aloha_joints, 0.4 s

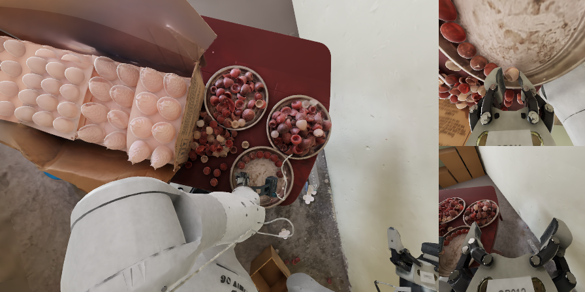R joints -80 -58 121 -130 -35 -8 79, 456 -350 297, 92 25 -29, 25 -97 -2, 126. L joints 147 90 -133 -116 -42 21 -26, 302 35 34, 16 -3 -99, -85 -51 -12, 29. Camera 389 200 704, -3 -2 -100, 53 -85 0
[2.566, 1.575, -2.313, -2.028, -0.740, 0.375, -0.456, 0.23, -1.391, -1.005, 2.107, -2.269, -0.605, -0.134, 1.386, 1.00]

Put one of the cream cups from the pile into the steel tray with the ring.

[2.583, 1.578, -2.315, -2.023, -0.728, 0.393, -0.457, 0.35, -1.391, -1.005, 2.107, -2.269, -0.605, -0.134, 1.386, 1.00]
